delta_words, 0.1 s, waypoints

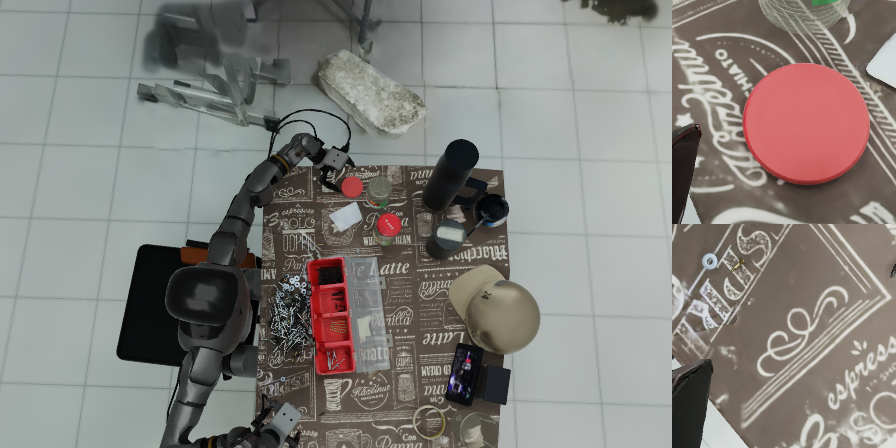R -135 1356 -151, 21 94 28, 78 1 -63, 82. L 19 1428 505, 68 64 -35, -47 1 -88, 81. Camera 1476, -1 97 25, 100 1 0

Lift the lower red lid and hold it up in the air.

R right 1 tipaway 0 L left 5 down 3 away 3 tipleft 1 open 1
